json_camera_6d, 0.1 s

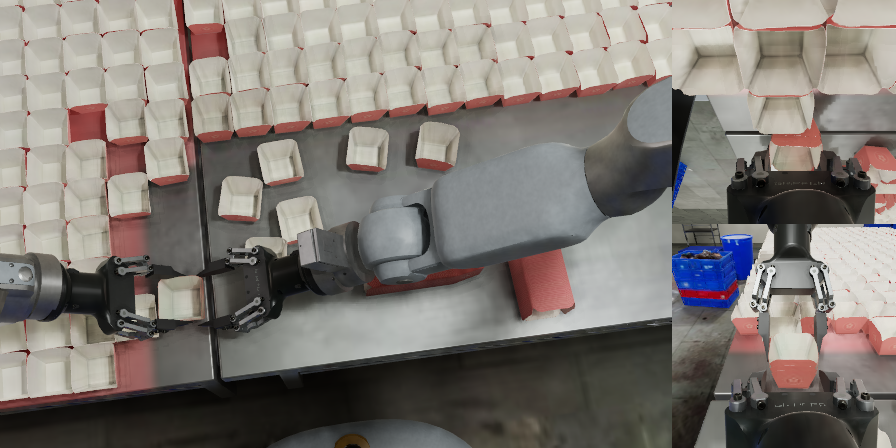R -177 100 1013, -86 26 44, -14 -94 30, 63. L -198 99 1001, 70 13 70, -13 -94 30, 58. Camera 1031, 0 -30 -95
{"right": {"position": [-0.177, 0.100, 1.013], "rotation": [-0.498, -0.197, -0.844, -0.135, -0.944, 0.301], "gripper": 0.063}, "left": {"position": [-0.198, 0.099, 1.001], "rotation": [-0.703, 0.303, 0.643, -0.129, -0.944, 0.303], "gripper": 0.058}}

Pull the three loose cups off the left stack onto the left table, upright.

{"right": {"position": [-0.185, 0.101, 1.018], "rotation": [-0.500, -0.195, -0.844, -0.133, -0.946, 0.297], "gripper": 0.062}, "left": {"position": [-0.193, 0.093, 0.993], "rotation": [-0.701, 0.299, 0.647, -0.131, -0.946, 0.296], "gripper": 0.059}}
